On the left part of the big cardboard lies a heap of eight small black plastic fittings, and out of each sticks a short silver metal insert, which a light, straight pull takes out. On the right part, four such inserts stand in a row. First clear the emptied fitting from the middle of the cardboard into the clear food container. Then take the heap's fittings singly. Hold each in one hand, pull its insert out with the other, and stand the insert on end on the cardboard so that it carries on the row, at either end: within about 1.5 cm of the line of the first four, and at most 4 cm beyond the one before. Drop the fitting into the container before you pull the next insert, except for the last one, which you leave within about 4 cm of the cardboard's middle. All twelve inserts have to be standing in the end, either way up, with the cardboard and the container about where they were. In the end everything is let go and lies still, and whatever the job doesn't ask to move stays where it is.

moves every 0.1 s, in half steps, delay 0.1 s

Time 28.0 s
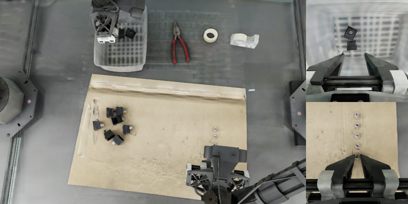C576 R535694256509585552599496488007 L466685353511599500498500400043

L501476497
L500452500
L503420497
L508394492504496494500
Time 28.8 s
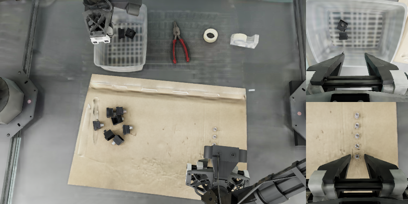C576 R535694256510585553599496488026 L463673344508600499504498400043

R500478500 L477488341502492504500
R500456500 L473488338502492504500
R497434497 L471492337500492504500
R493420494 L471492337500492504500
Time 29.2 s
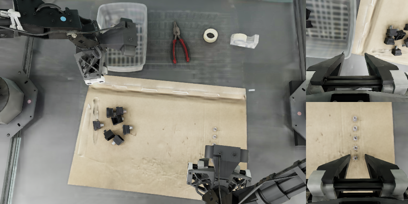C576 R536691257511583554599495487027 L459671316504600499512498401043

R491432493495500504500 L471506347500492504500
R491448493 L473514357502494504500
R492468492 L478546390502494504500
R491478495 L486570419
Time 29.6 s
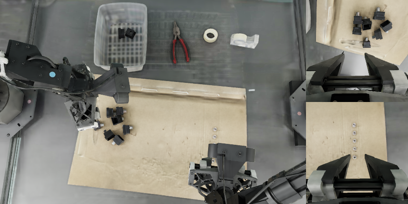C576 R536683257511584554599495487027 L454673289501600499519499402043

R491486495 L492566460
R491486493 L498548484
R491486493 L500526496
R491486493 L499514498
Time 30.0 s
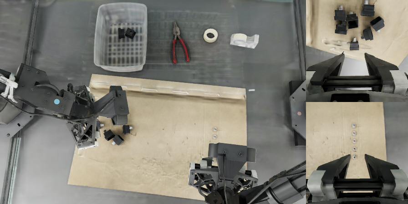C576 R536682257511584554599495487027 L452683281500600499520499402043

R494490496 L499506498
R497494497 L497504499
R497496499
hold
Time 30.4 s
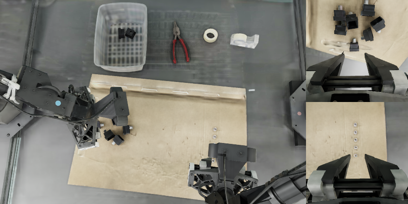C576 R536681256510585552599496487027 L452684281500600499520499402043

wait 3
L496514502
L492528501501500502500
L496544502
L498554501
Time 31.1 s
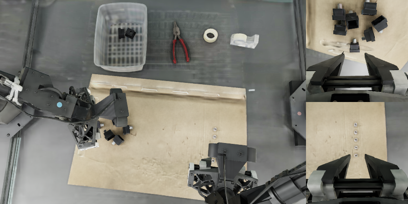C576 R535680256510585552599496487027 L451687281500600500520500402043

L502548499
L506536500
L504518498
L502508499
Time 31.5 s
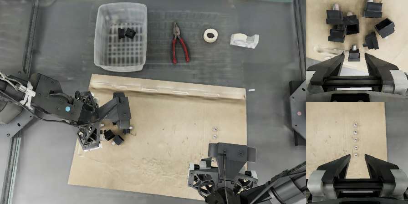C576 R535680256510585552599496487027 L452694281499600500520500402043

hold
hold
hold
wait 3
L500500500500500500460
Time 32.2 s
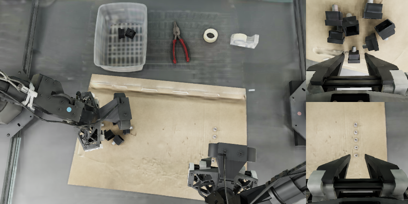C576 R535680256510585552599496487027 L452695281499600500520500402043

L501500502499498498460
L501500502499500498471
L500498500500500500478
L502498499500500500478
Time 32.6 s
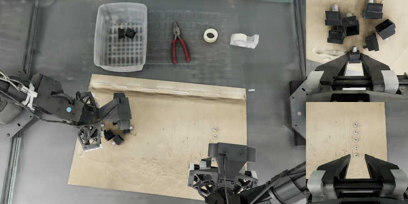C576 R535680256510585552599496487027 L452695281500600500520500402023

L500498500500500500478
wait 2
R489488511499498509500 L499472498
R481476521499498518500 L502446499
R459444552494498542500 L520410502495504489490
R441420577489496561500 L544384506493510479490
R426398598483496574500 L582382520491522458490
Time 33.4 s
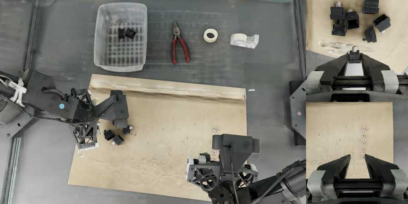C576 R530673261494587550599513490027 L451686281500600499518499402023

R420392605480494578500 L615390532489528442490
R417390606475492580500 L641394541489532427490
R415390603472490579500 L651392545490534420490
R419414592474490567500 L654388546496532417490
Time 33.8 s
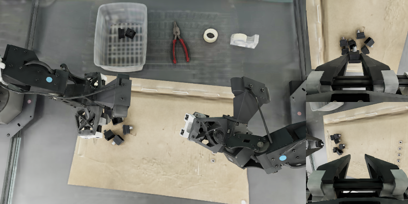C576 R516652278451580536582556487027 L469670285531594489494490401023

R427438578476490556500 L653384549498528416490
R443474545485490532500 L627398540500518428490
R461498525492494516500 L602422537498508444490
R479512502497496503500 L564452523497502467490
